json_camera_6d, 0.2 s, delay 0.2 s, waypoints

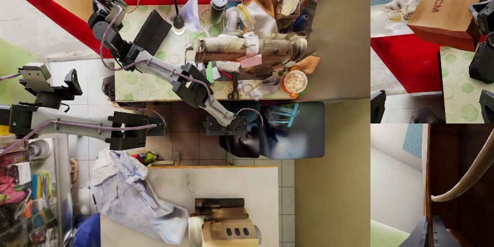R -314 -422 532, -43 -90 -2, 43 -22 88, 3. L -419 -169 498, -5 -92 38, 99 -1 12, 88. Camera 881, 0 1 -100
{"right": {"position": [-0.314, -0.422, 0.532], "rotation": [0.796, -0.365, -0.483, 0.430, -0.221, 0.875], "gripper": 0.003}, "left": {"position": [-0.419, -0.169, 0.498], "rotation": [0.105, -0.388, -0.916, 0.993, -0.006, 0.116], "gripper": 0.088}}

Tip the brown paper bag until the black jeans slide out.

{"right": {"position": [-0.313, -0.394, 0.525], "rotation": [0.494, -0.431, -0.755, 0.691, -0.333, 0.642], "gripper": 0.000}, "left": {"position": [-0.419, -0.169, 0.498], "rotation": [0.098, -0.383, -0.918, 0.994, -0.009, 0.110], "gripper": 0.089}}
